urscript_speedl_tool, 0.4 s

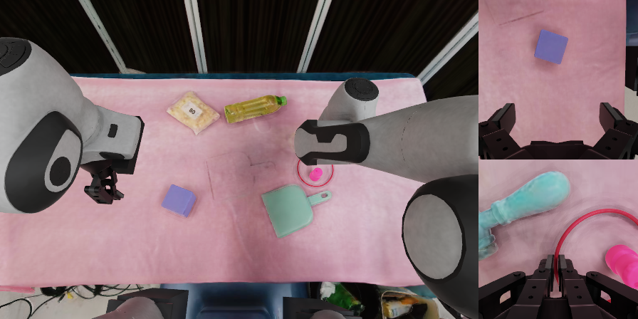R 245 810 347, -2 100 1, -6 0 -100, 5. L -236 545 180, 1 100 -4, -6 -4 -100, 85. Camera 846, 0 93 36, 100 0 0

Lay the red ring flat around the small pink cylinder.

speedl(in_tool([-0.001, 0.000, 0.012, 0.00, 0.00, 0.00]), a=5) # right
rq_move(255) # right
speedl(in_tool([0.000, 0.000, 0.000, 0.00, 0.00, 0.00]), a=5) # left
rq_move(0) # left
